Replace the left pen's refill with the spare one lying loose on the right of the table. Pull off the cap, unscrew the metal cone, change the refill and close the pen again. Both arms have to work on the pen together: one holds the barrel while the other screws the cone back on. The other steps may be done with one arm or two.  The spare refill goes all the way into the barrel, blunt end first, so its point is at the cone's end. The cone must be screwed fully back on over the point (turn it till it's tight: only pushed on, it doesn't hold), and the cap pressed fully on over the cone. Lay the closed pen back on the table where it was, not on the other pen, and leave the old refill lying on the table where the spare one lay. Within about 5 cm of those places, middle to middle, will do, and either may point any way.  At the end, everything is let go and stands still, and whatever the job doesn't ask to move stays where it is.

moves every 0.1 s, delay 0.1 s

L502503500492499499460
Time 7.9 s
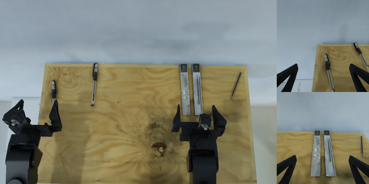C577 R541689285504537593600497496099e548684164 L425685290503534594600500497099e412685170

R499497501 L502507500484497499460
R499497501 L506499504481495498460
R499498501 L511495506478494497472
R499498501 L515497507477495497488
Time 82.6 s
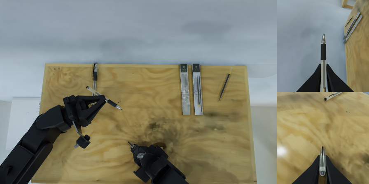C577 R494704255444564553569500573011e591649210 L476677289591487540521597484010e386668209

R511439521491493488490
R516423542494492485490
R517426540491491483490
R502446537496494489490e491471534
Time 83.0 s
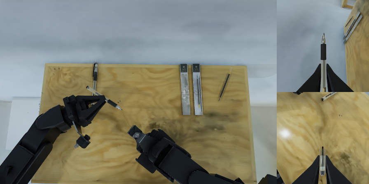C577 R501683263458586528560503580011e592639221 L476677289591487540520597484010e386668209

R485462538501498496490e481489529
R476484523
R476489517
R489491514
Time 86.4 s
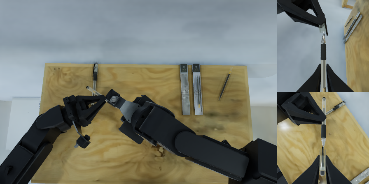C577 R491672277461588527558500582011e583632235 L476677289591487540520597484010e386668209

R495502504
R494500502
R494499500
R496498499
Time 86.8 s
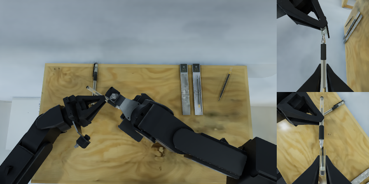C577 R491673278461588527559501581011e582633236 L476677289591487540520597484010e386668209

R497498500
R496498499
R496498500
R497498500
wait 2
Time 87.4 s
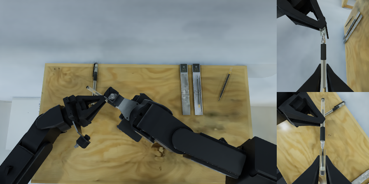C577 R490672278461588527558501581011e582633236 L476677289591487540520597484010e386668209

hold
R499500501
R497500501
R496500502499500501490
R496501502
R498501503
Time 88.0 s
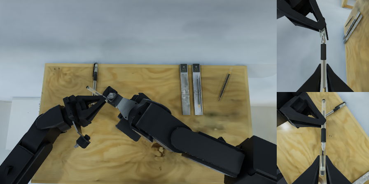C577 R489673278460588526558503581011e581633237 L476677289591487540520597484010e386668209

R497501503
R495501504499500501490
R493501505
R495501505500502504490
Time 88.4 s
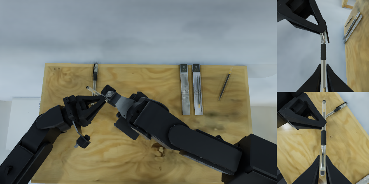C577 R488673279460588525558504581011e580634237 L476677289591487540520597484010e386668209

R495501504501502507490
R497503502500501507490e504504495
R499503502499501506490e504504495
R498503502500501503490
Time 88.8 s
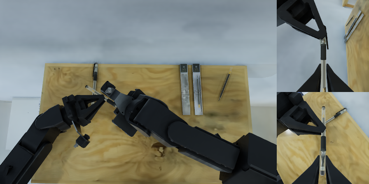C577 R485673281453584526559508580011e579634237 L475676289590487541521597485010e386668209

R497504503 L502499499
R496503502 L502499499
R496502501 L502499499
R496501500 L502499499
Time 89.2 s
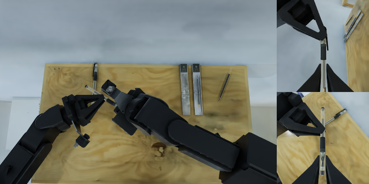C577 R485674282453584526559508580011e579635237 L475677289590487541521597485010e386668209

R497501500 L502499499
R497501500 L501499499
R497501500
R497501500
R497500500
R498500500
R498500499
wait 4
R498500500
R497500501
R497500501
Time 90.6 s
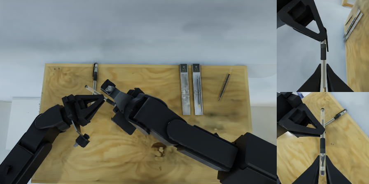C577 R484675282452584527560509580011e578635237 L475677290590488542520597485010e385668209

R498500500 L502499499
L503499499
L503499499
L503499499
L502499499
L502499499
L502499499
L502499499
L502499499
L502499499
L502499499
L502499499
R499500500495501503490 L502499499
R498499500490503507490 L502499499
R499500501487504509490 L502499499
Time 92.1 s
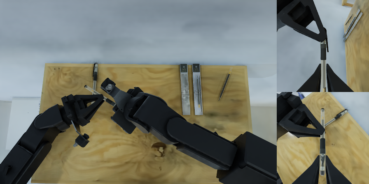C577 R484675282449583522561516578011e578636237 L475677290590488542520597485010e385668209

R499500501487505509490 L502499499
R499500501488505508490 L502499499
R498500501488504508490 L502499499
R498500501493502505490 L502499499
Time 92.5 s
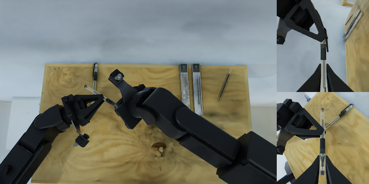C577 R484675282440579511562537570011e579638235 L475677290590488542520597485010e385668209

R498500501498501502490 L502499499
L502499499
L502499499
L502499499
R498500500 L502499499
L502499499
L502499499
L502499499
L502499499
L503499498
L502499499
L502499499
R498499500494502504490 L503499499
R498500500489503507490 L502499499
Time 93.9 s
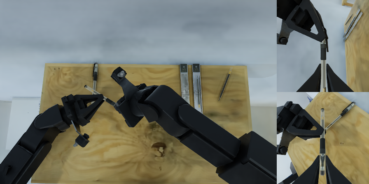C577 R484675282438578509561542567011e578640234 L474677290590488542520597485010e385668209

R497500501487504509490 L502499499
R497500501487504509490 L502499499
R497500501488504509490 L502499499
R497500501488504509490 L502499499
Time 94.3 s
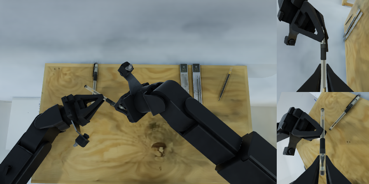C577 R484675282429570499558560555011e578642233 L474677290590488542520597485010e385668209

R497500500493503505490 L502499499
R497500501498501502490 L503499498
R497499500 L503499498
R498500500 L503499498
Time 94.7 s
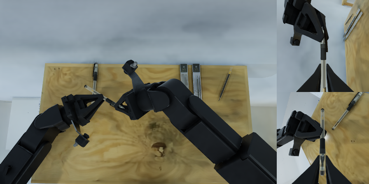C577 R483675282426567497557565550011e578644232 L474677290590488542520597485010e385668209

R498500500 L503499498
R498500500 L503499498
R498500500 L503499498
R498500500 L503499498
R498500500 L503499498
R498500500 L503499498
R498499500 L503499498
R498500500 L503499498
R498500500 L503499498
R498500500494502504490 L503499498
R497500500489503507490 L503499498
R497500500487504508490 L503499498
R497500500487504508490 L503499498
R497500500487504509490 L503499498
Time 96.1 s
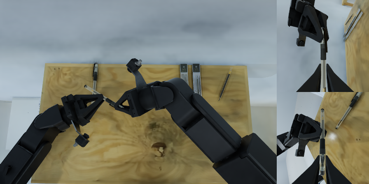C577 R483675282419558491551578536011e577646230 L474677290590488542520597485010e385668209

R497500500487504509490 L503499498
R498500500493502505490 L503499498
R497500500 L503499498
R497500500 L503499498
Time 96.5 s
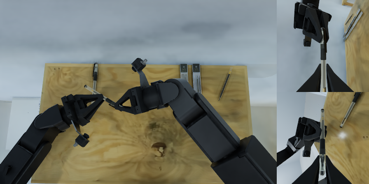C577 R483675282414550488546585526011e576649229 L474677290590488542520597485010e386668209

R497500500 L503499498
R497500500 L503499498
R497500500 L503499498
R497499499 L503499498
R497499499 L503499498
R498499500 L503499498
R498500500 L503499498
R498500500 L503499498
R498499500 L503498498
R498500500 L503499498
R498500499499500500520 L503499498
R498500499499500501520 L503499498
R498499500500500501516 L503499499
R506502501 L493502506
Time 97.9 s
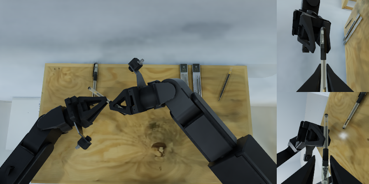C577 R480674282413549487544586526029e575649230 L478676287591486539522596485010e386668209

R509503501 L488504507499497501491
R506502501 L491504505
R505502501 L493503504
R509489499 L493502503
R511476497 L494502503
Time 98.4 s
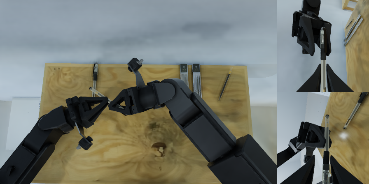C577 R482674283414549488545586523029e577648229 L477676288591486539521597485010e386669208

R523473494512502491500 L489505503492492497491
R531476491522503484500 L484507503484485493491
R538481489526502481500 L481508496481483491491
R535491487526502480500 L483502493481482489491
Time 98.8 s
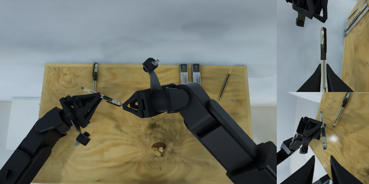C577 R496668282425566507564568536029e587642225 L470681291580492559531590470010e385670203

R531497484524502480500 L483498496482481489491
R531496483524502480500 L484497496482482488491
R532496484524502480500e522486482 L486498496481482487491
R531498483523502480500e519489482 L488497496481481487491
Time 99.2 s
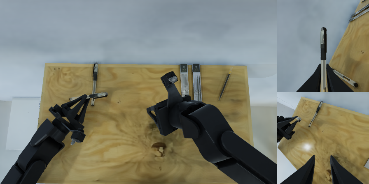C577 R512667280452579539584528547029e598634218 L459685292558506582553573457010e386674191

R525501482518501484500 L489496496482481487491
R521504481514500486500 L488496497482481488491
R511501490509500492500 L487497498482481488491
R498502490 L487497498482481487491
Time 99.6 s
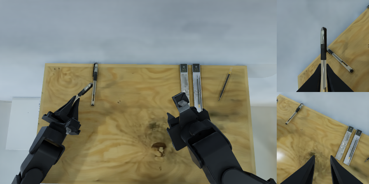C577 R523668276471576558589499546029e603630213 L450688292533528590575550457010e392678184

R495501495 L487498498482480487491
R495500496 L486499499482480488491
R495500496 L486499499482480487491
R495500496 L485498501482480488491
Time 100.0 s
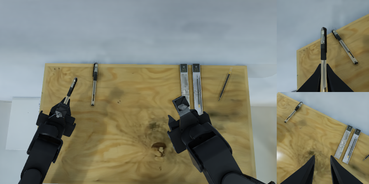C577 R522668275471576557589499546029e603630212 L442693291511554583592527471010e402682183

R497500498 L485495504483480488491
R498500499 L486493506484480487491
L486499505483480488491
L486505505482480488491
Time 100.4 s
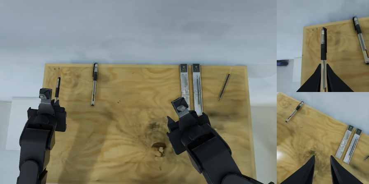C577 R522668275470576557588500547029e603630212 L433693291497576565600508495010e412684188

L491517505486485491491
L495525505492491495491
L501527500495496497491
L504523499497499498491
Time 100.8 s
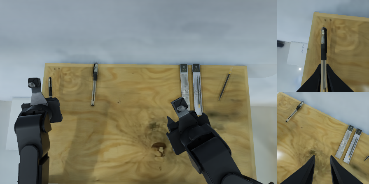C577 R522668275470576557588499547029e603630212 L429701292493584553599501510010e417684193

L506515499
L505514497
L505509497
L506507497e499500498
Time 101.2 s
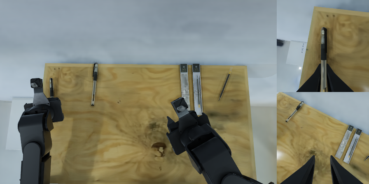C577 R522668275470576557588499547029e603630212 L428704293493584553599502511010e417684193

L506504498
L505503498
L505503498
L505503498
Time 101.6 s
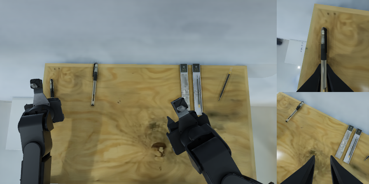C577 R522668275470576557588499547029e603630212 L429704293494585553599500512010e417684193

L504503498
L503502498
L502501499
hold
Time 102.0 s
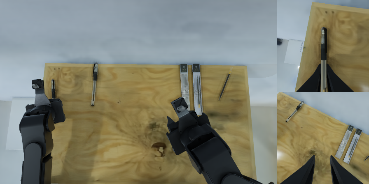C577 R522668275470576557588499547029e603630212 L430705292494585553599500511010e417684193

L501500500500500500527
L501499499500500500527
L501499500500500500521
hold
L499490500
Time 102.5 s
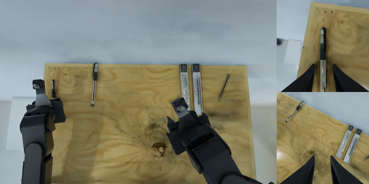C577 R522668275470576557588499547029e603630212 L430705292494585553599500511035e417684192

L499481500
L501468495506500501500
L501455492512500502500
L503458488512500501500
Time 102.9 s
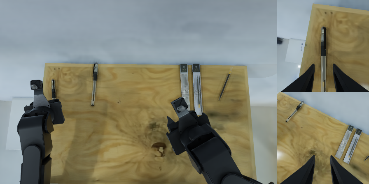C577 R522668275470576557588499547029e603630212 L430697290494583555599500511035e417684191

L502467488510500501500
L501480494506500501500e494500494
L501489498503501500500e494499499
L499494501
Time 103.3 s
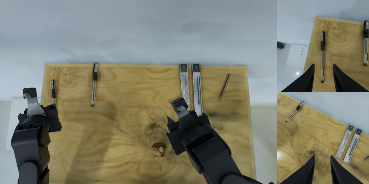C577 R522668275470576557588499547029e603630212 L431690286494579561599500511035e417685187

L497494501
L497494501
L497494501
L497495501
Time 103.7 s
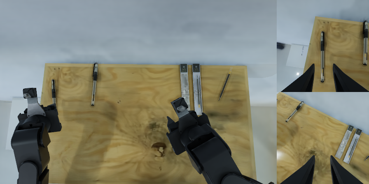C577 R522668275470576557588499547029e603630212 L431690286494578562599500511035e416685187

L498496501
L499498501
L499498501
hold
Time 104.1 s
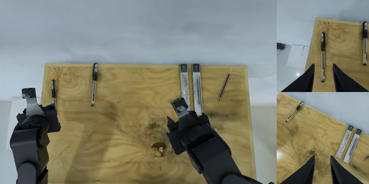C577 R522668275470576557588499547029e603630212 L431689286494578562599500511035e416685187

hold
hold
hold
hold
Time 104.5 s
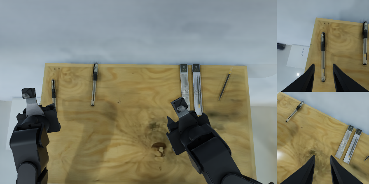C577 R522668275470576557588499547029e603630212 L431689286494578562599500511035e416685187

hold
hold
hold
hold
